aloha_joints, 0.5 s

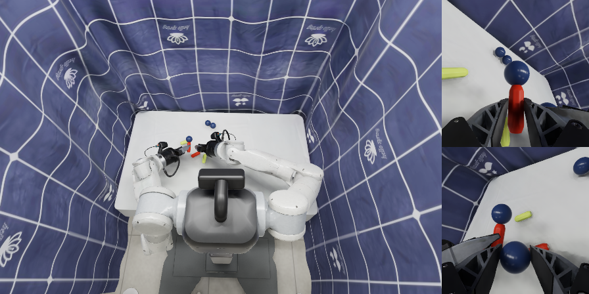R joints -44 -58 14 -105 108 14 -35, 402 119 116, 40 68 -61, 32 -73 -61, 34. L joints 102 -80 -110 -102 -37 58 -38, 411 183 103, 66 -67 -34, -20 -59 79, 18. Camera -177 -8 1230, 47 2 -88, 3 -100 0
[1.775, -1.388, -1.925, -1.775, -0.643, 1.020, -0.668, 0.22, -0.770, -1.006, 0.250, -1.832, 1.880, 0.253, -0.604, 0.43]

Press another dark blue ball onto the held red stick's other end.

[1.775, -1.388, -1.925, -1.775, -0.643, 1.020, -0.668, 0.03, -1.010, -1.097, 0.220, -1.811, 1.764, -0.040, -0.472, 0.27]
